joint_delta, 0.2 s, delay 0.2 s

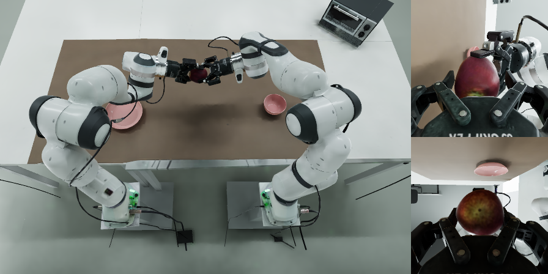R joints 14 9 6 -119 83 116 55, 507 8 220, -7 94 -34, -100 -8 -1, 74. L joints -37 3 10 -125 -91 123 34, 509 -1 221, 7 -94 -35, 2 -35 94, 87. Camera -213 1 1156, 39 -2 -92, -1 -100 2

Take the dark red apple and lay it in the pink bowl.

R453438446435373474523459 L545423543450582440470500
